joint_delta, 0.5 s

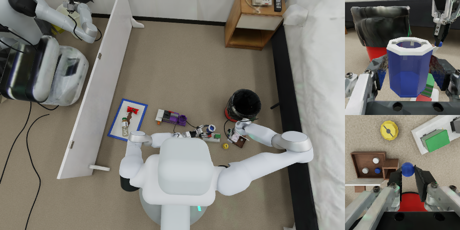R joints 54 26 -135 101 -27 13 -30, 320 -432 185, 4 -4 -100, 52 86 -1, 19. L joints 22 -78 71 -66 -39 -32 -7, 364 -277 206, 35 -93 -7, -94 -35 0, 58. Camera 29 30 1491, 32 1 -95, 5 -100 0

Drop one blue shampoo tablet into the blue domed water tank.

R540587616615634438353493 L500500500500500500500459
